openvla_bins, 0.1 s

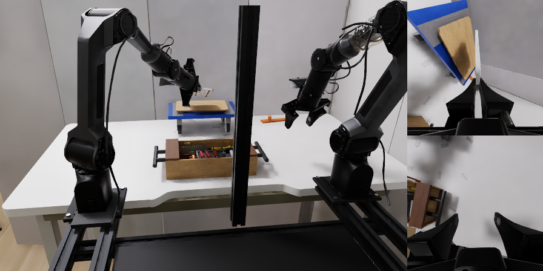R 298 -39 950, -13 73 67, 93 -14 33, 75. L -24 -170 1082, 39 12 91, 10 -99 8, 6. Camera 475, 0 -92 -40

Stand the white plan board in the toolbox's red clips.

128 128 128 128 128 128 195 129 125 119 116 127 125 0
